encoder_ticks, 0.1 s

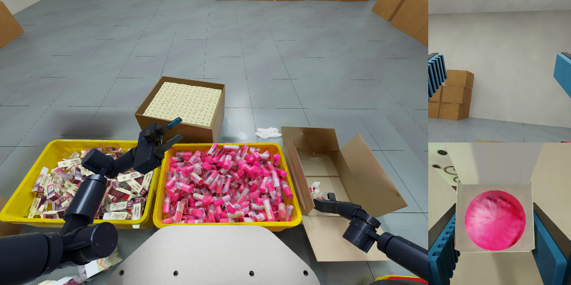R joints 104 -63 40 53 1 -24 -121, 491 -536 82, 52 -6 -85, -11 -99 0, 35. L joints -110 -108 75 -63 -102 90 96, 532 110 569, 16 -82 55, -99 -14 8, 70. Torso joints 94. Base. Camera 154 0 989, 62 0 -79, 0 -100 0
3227,1328,2505,2656,2057,1770,673,35,797,823,2902,1326,886,3075,3143,70,94,0,0,2048

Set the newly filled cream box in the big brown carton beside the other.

3228,1324,2506,2652,2055,1772,673,29,797,823,2902,1326,886,3075,3143,69,94,0,0,2048
